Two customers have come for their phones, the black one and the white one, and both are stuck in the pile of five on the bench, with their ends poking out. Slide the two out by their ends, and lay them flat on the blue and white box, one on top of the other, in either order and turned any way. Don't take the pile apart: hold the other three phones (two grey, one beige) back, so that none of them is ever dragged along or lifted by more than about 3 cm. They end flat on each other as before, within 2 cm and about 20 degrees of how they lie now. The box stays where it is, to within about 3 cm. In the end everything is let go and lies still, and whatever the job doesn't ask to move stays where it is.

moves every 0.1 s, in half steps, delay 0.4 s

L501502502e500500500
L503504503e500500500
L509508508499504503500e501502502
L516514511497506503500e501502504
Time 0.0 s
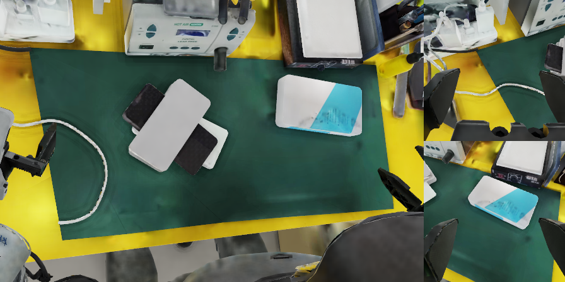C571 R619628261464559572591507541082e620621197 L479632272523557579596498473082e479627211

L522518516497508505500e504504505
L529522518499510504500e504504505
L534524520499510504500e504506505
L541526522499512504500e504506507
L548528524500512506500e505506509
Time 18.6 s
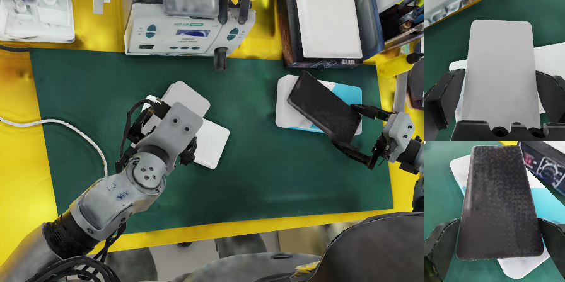C571 R618663281428552546555501584078e624621223 L535664277539564566586500449071e484631221

R505498503
R505498503499502503514 L500500500500500500514
R505498503 L500500500500500500512
R507498502 L500500500500500500510
R507498502 L497502497
R507498502 L497502497
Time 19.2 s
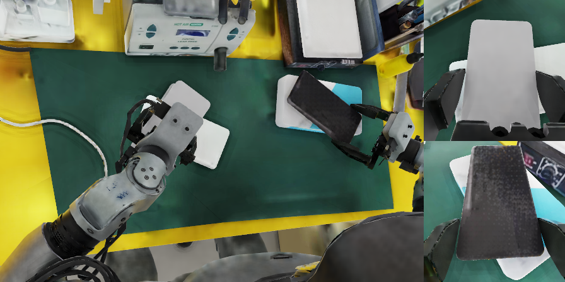C571 R618663282428552546555501584078e623621223 L535664277539564566586500449071e484631221

R507498502
R507498502 L497502499
R507498502 L497504497
R509488501 L497504497
R511480501
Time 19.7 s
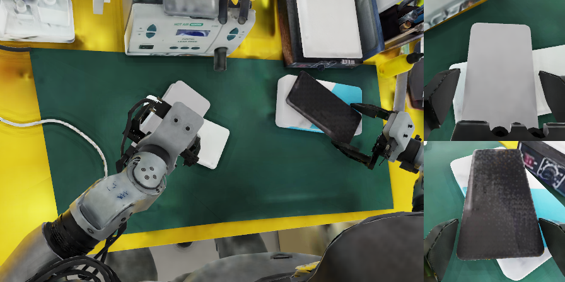C571 R618663282428552545554502584081e623621224 L535663278540563567586500449081e484631221

R503456495
R496434493
R451438493507496502500
R410456496509492503500
R387470490509490503500e507484458
R383476490509490501500e505488469
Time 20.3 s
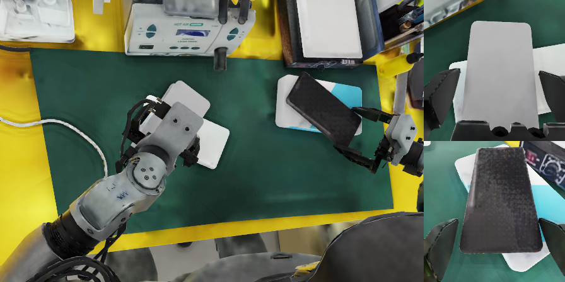C571 R618662279428554544555505584081e625619220 L535663277540564566586500449081e484631220

R379482485507488502500
R381486484505488503500
R386494478502488499500
R389500477502490499500
R394508478502492499500
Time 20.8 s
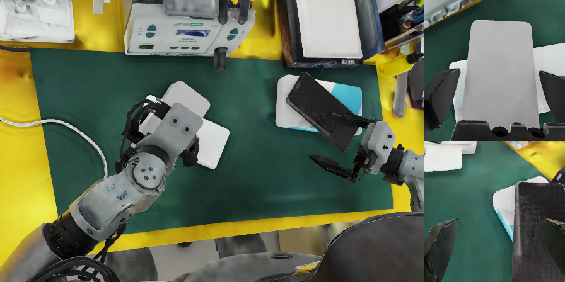C571 R598656274425553540549503587081e627616209 L535664277539564566586500449081e483631220

R401516480
R416524481
R427528484
R450522489 Le494492506
R468514493 Le494492506
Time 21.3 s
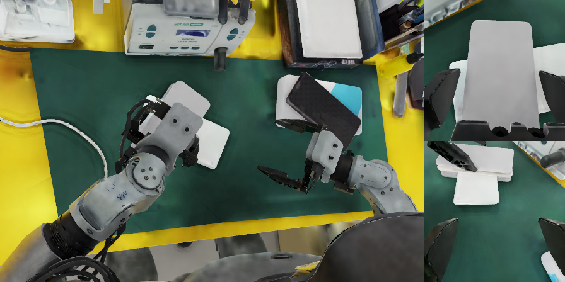C571 R572657269421551534542503591081e624620209 L535664277539564566586500449081e483631220

R487506498
R494500502e491508499 L506502498
R499496504
R502494506
R504496507
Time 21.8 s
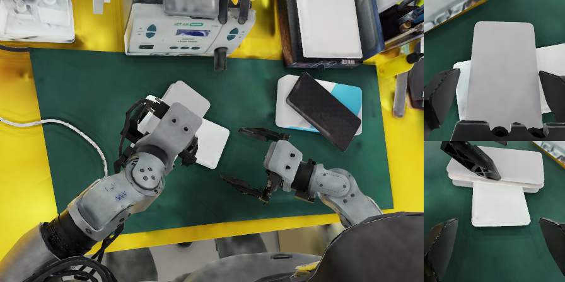C571 R559662266422552534541503591081e620626210 L534663278539563567586501449081e482630221

R502496506
R502496506
R504496505
R502496506
R502496506
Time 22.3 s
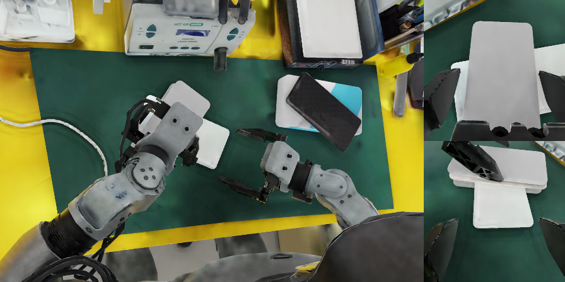C571 R558662266422552534541503591081e619627210 L534663278539563567586500449081e483630221

R502496506
R502496506
R502496506
R502496506
R501496504
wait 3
R495508504502496499500 L500502500
R492520507 L503504501
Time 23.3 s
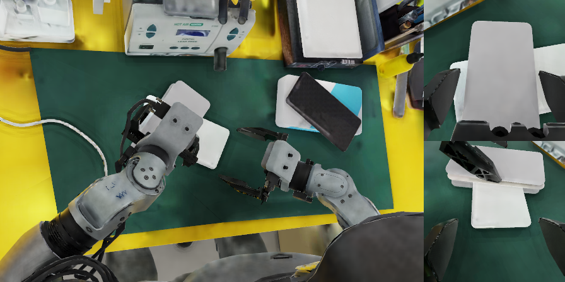C571 R559662266422552534541502591081e619627210 L535663277539564566586500449081e483630221

R493522504499494498500 L503504501
R490522501 L501506502
R485518505 L499508503
R483520506499496498500 L499508503
R485518505 L498510501
R487516504 L498508501
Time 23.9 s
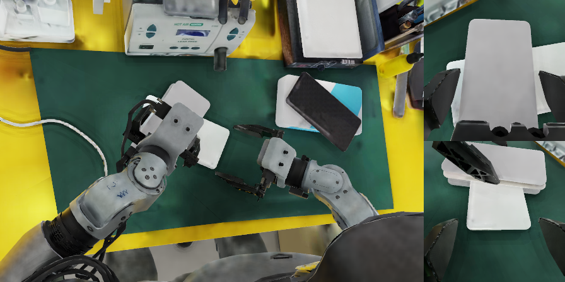C571 R557664268421552533540501592081e618628212 L535664277540564566586499449081e483631221

R486512502 L498506501
R486508502
R486506502
R489506504
R489506504
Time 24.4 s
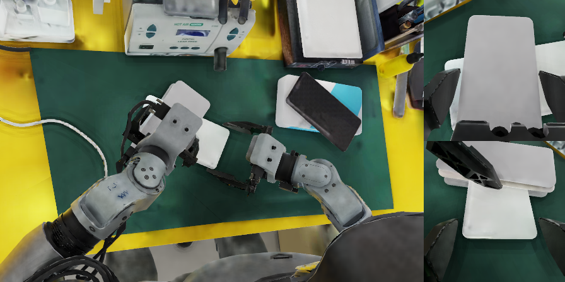C571 R554667269421553531538501593081e615630215 L535666277540564566586500449081e483631221

R490506501
R492504501
R492504501
R492504501
R492504501
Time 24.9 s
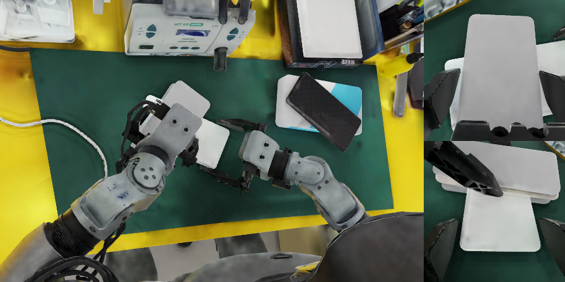C571 R551667270421552531537501593081e614631217 L535666277539564566586500449081e483631221

R492504502
R490504503
R490504503
R492504501
R492504501
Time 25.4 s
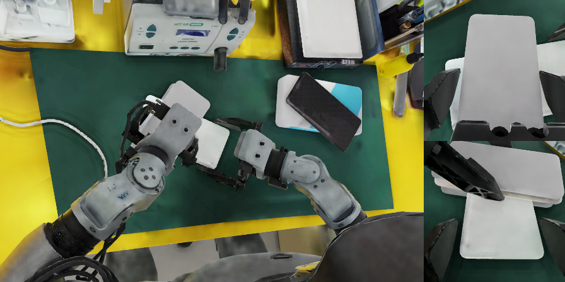C571 R550667271421553531537501593081e613632218 L535666278539564566586500449081e483631220

R492504501
R492504501
R494504500
R496502499
hold
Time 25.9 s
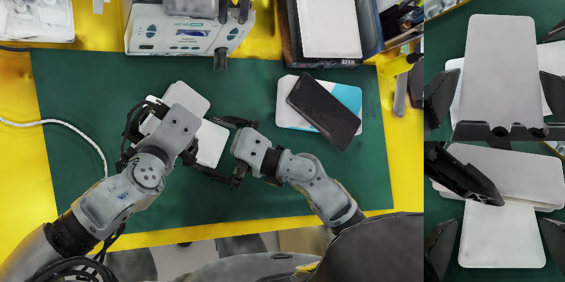C571 R548668271421553531537501593081e612633219 L535666277539564566586500449081e483631220

hold
hold
hold
hold
hold
